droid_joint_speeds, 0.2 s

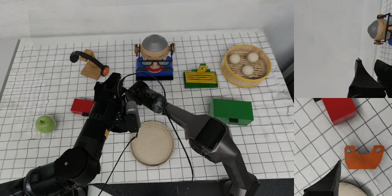R joints 49 127 -109 4 58 -8, 336 100 88, 16 27 -95, 83 -56 -2, 99. L joints -74 65 -67 78 60 9, 265 83 426, 95 -27 -13, -14 -2 -99, 26. Camera 4 3 857, 44 1 -90, -3 -100 -3

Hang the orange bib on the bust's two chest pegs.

[0.01, 0.01, -0.01, 0.00, 0.00, 0.01, 0.00, 0.00, 0.00, 0.00, 0.00, 0.00, 0.00, 0.74]
